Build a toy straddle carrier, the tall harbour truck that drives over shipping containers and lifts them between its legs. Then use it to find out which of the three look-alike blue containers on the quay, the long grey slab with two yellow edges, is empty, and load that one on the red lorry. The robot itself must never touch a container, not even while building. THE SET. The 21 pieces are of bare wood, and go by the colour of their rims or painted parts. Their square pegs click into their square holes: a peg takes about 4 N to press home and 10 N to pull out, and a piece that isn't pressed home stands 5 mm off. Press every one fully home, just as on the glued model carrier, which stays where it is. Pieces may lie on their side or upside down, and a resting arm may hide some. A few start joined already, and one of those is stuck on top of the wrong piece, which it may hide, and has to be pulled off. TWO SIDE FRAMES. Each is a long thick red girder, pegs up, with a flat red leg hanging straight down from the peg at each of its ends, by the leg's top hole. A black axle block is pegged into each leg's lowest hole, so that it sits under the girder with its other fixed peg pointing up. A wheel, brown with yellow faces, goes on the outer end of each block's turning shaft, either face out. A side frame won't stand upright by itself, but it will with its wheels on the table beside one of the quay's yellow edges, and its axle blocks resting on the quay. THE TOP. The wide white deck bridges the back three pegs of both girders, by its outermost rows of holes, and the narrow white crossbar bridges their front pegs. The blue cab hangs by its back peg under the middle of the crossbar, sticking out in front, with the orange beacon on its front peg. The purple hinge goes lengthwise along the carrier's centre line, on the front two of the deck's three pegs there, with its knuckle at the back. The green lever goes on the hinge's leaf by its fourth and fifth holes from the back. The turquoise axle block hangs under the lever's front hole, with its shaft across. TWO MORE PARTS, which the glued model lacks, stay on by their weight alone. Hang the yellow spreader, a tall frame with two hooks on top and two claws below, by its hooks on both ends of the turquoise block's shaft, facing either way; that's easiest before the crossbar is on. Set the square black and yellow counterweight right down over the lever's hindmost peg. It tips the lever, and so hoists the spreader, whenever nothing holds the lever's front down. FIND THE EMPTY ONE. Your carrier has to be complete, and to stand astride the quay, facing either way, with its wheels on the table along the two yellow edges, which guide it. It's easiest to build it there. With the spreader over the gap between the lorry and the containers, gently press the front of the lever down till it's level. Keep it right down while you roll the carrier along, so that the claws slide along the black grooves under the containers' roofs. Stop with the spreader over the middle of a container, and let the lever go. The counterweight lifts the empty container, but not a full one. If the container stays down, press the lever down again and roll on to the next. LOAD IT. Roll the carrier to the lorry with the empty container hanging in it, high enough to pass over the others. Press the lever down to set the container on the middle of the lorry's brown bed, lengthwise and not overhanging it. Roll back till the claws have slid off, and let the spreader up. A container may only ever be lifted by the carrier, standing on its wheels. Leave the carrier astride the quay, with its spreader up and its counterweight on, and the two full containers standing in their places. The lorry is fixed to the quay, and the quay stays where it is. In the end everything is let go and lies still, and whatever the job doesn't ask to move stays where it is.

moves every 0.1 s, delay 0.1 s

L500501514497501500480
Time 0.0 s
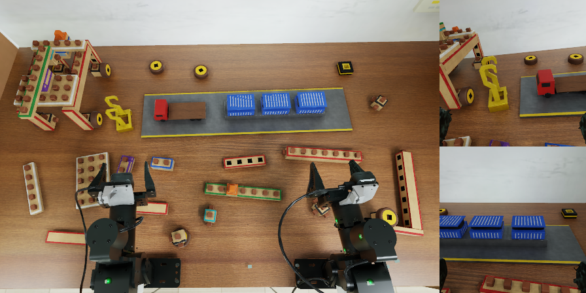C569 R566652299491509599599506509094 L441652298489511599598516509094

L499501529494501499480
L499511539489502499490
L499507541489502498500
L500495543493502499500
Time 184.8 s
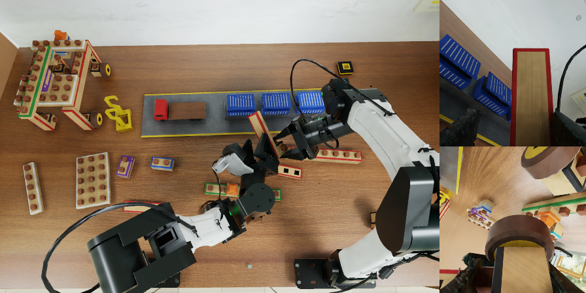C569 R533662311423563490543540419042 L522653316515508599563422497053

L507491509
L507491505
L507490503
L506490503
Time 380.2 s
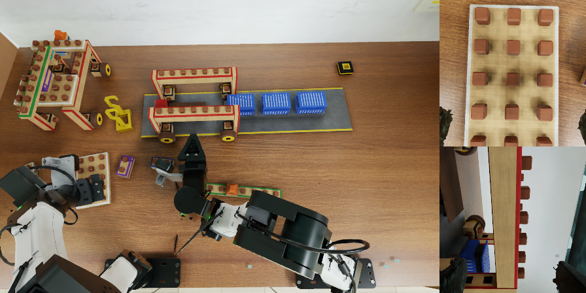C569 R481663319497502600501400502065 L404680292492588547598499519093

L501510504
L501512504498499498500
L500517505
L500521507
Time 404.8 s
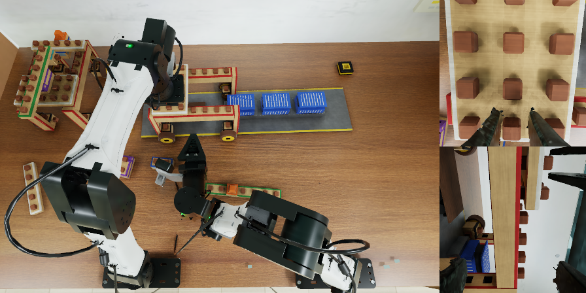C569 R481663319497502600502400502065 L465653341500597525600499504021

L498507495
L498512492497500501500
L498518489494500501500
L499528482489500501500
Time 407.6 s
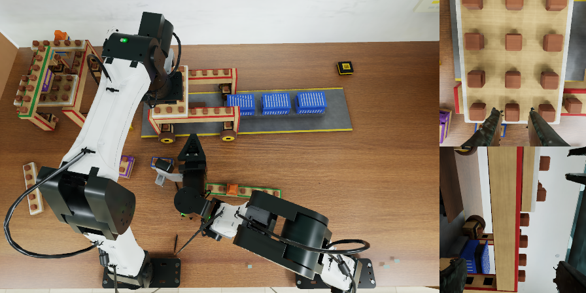C569 R481663319497502600502400502065 L465647340500597524600499504021

L498502500
hold
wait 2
L497491509502500501500
L496481517505499501500
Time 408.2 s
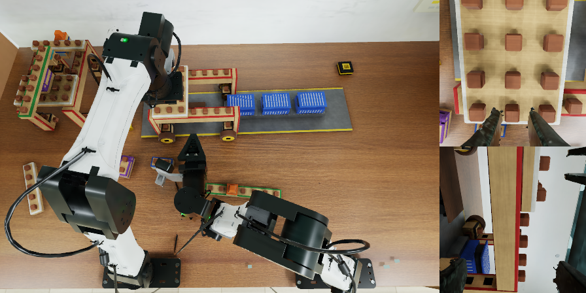C569 R481663319497502600502400502065 L465648340500597523600499504021

L495481536510499501500
L494487547513500501500
L493496551513500502500
L490501549512500503500
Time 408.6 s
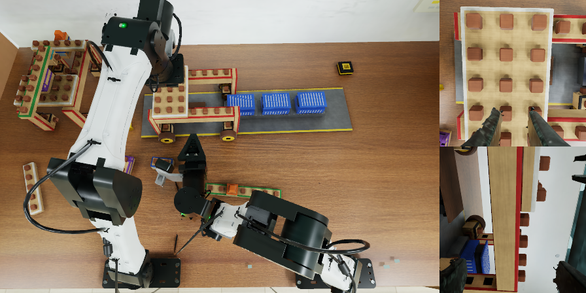C569 R481663319497502600502400502065 L466642352501594534600498504021

L489503543511500503500
L490504539510500503500
L490509523507500502500
L490514510504499502500
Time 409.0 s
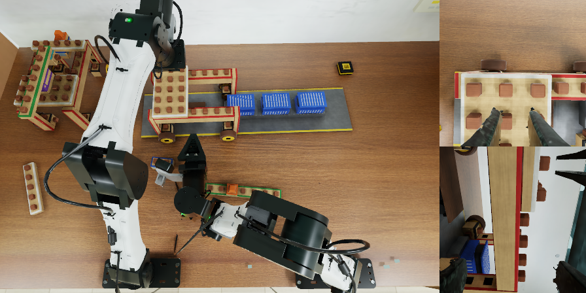C569 R481663319497502600502400502065 L466644368500588548600498503021

L490515501
L491507499
L492495501
L492495500
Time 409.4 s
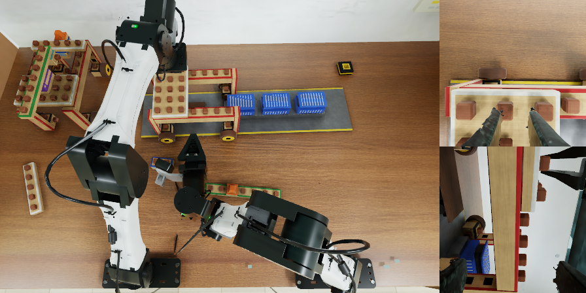C569 R481663319497502600502400502065 L465650368500589546600499503021

L492495500
L492495500
L492495500
L492495500
L493496499
L495496498
L498495498
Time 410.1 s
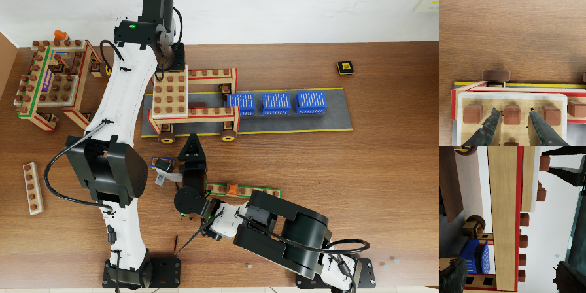C569 R481663319497501600502400502065 L463650369498589546600500504021

L499493498
L500493499
L500494499
L500496500
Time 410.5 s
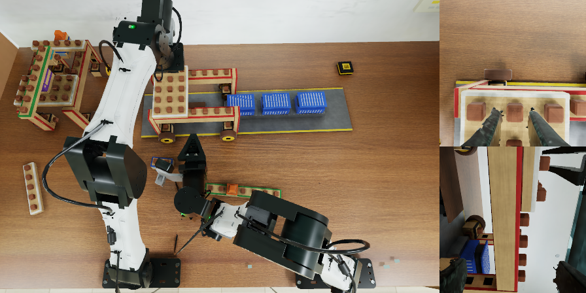C569 R481663319497501600502400502065 L463649369498588547600500504021

hold
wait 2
L500502501
L500504502501500500500
L500507502
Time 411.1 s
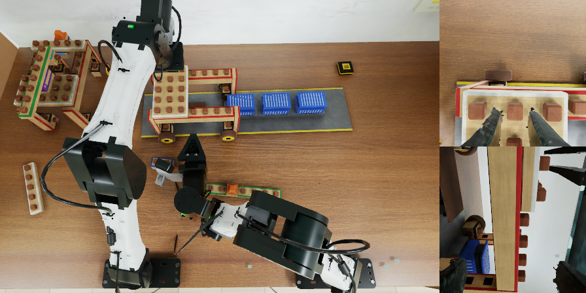C569 R481663319497501600502400502065 L463649369498588548600500504021

L500511500
L500511499
L500510499
L499509498
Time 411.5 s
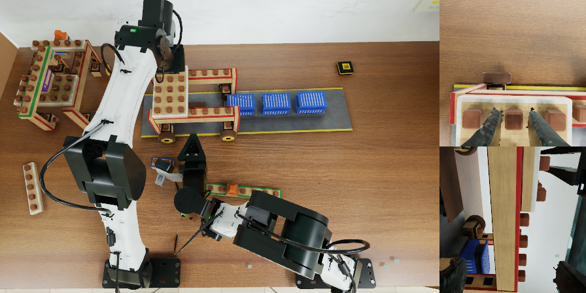C569 R481663319497501600502400502065 L463652370498587548600500504021

L499508499
L500507499
L500507499
L500519496496500501500
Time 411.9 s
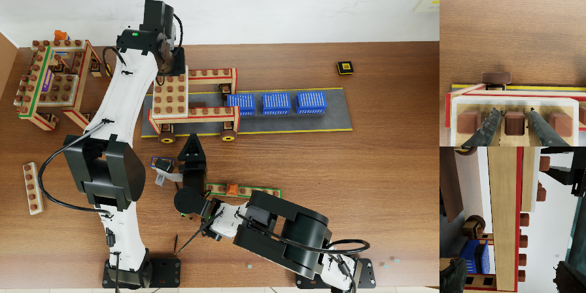C569 R481663319497501600502400502065 L463654370498587549600500504021

L499531493493500501500
L499547487487500501500
L498567481481500502500
L498588472474501502500
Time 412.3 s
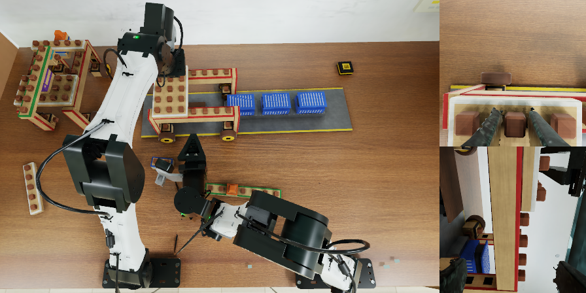C569 R481663319497501600502400502065 L463655370498587549600500504021

L497609462467501502500
L496627452460501503500
L494645441454501503500
L494642442455500503500
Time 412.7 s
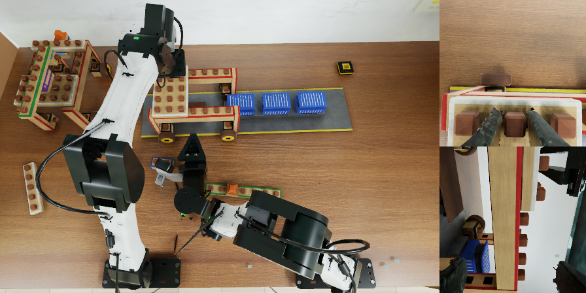C569 R481663319497501600502400502065 L463656370498587550600500504021

L494633441457500503500
L495633441456500503500
L494633441456500503500
L495631441456501503500
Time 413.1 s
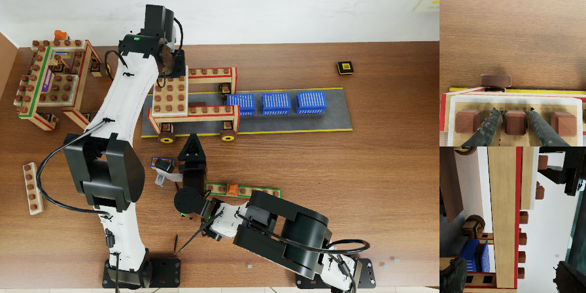C569 R481663319497501600502400502065 L463656370498587550600500504021

L495632441456501503500
L497603455466501502500
L499575470475501502500
L500551479483500501500
L501531488489500501500
L501510493494500500500
L502489498500501499500
L503485499
L503482500
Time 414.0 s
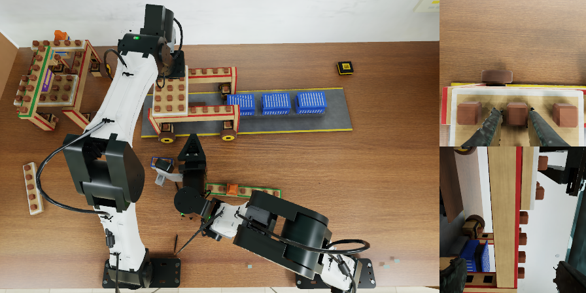C569 R481663319497501600502400502065 L463656369498588547600500504021

L503476503
L503474504
L503482505
L504494505
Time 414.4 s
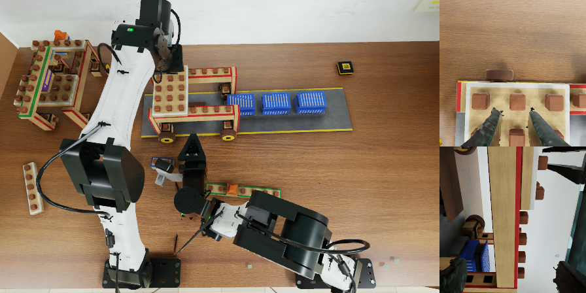C569 R481663319497501600502400502065 L463648368498587549600500504021

L503504503
L503506502
L503506503
L503506503
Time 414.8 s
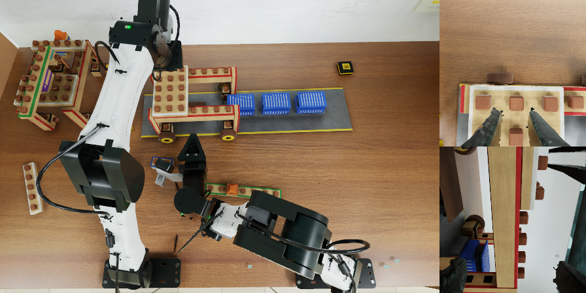C569 R481663319497501600502400502065 L463646369498587550600500504021

L503506503
L503509502
L502511501
L502509501
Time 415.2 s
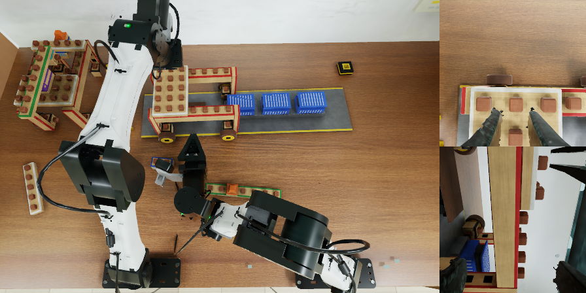C569 R481663319497501600502400502065 L463646369498586550600500504021

L502505500
hold
hold
hold
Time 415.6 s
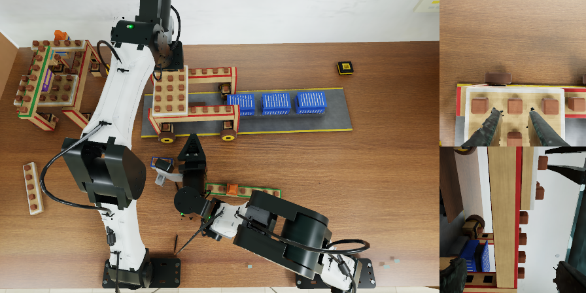C569 R481663319497501600502400502065 L463648369498587549600500504021

L496487490499501500500
L492474481498502500500
L484479462493503499500
L476485449491504499500
L472491437489504498500
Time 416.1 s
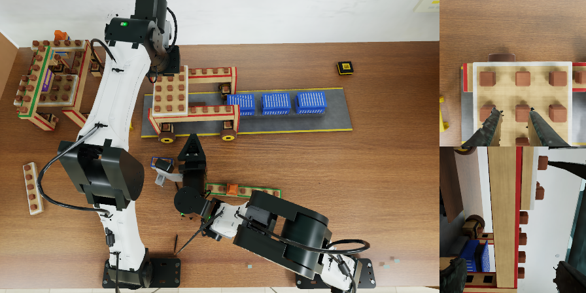C569 R481663319497501600502400502065 L459648359499593537600500501021

L472494434488505497500
L475499439489505497533
L477504443490505497533
L479510448491506497515
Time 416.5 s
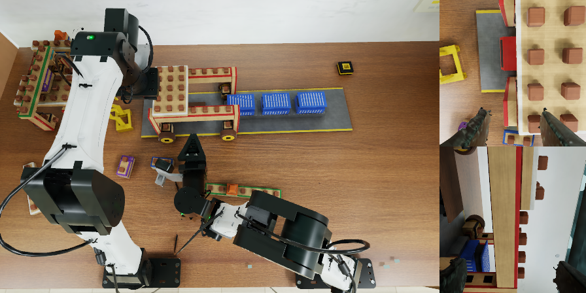C569 R481663319497501600502400502065 L449649339503597523600498499053

L479513450491506498500
L476519452492506500500
L473525453492507501500
L471532457493508503500
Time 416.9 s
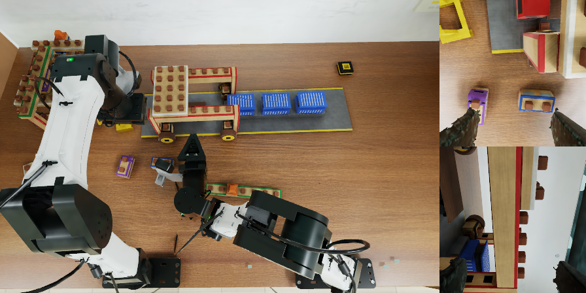C569 R481663319497501600502400502065 L442655326505599512600496496053

L470537460493509504500
L473540463492509504500
L474542466491509503500
L478537471493508503500
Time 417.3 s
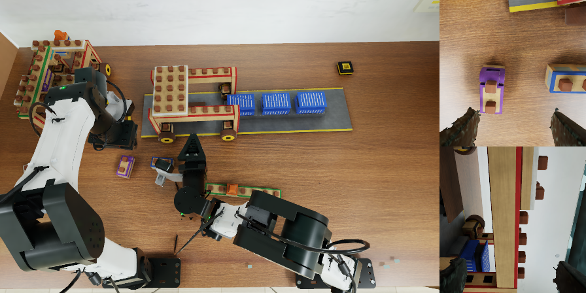C569 R481663319497501600502400502065 L433669314505600502599496490053

L482535475494507503500
L489532481495505503500
L494531486496503502500
L496520492497502502500
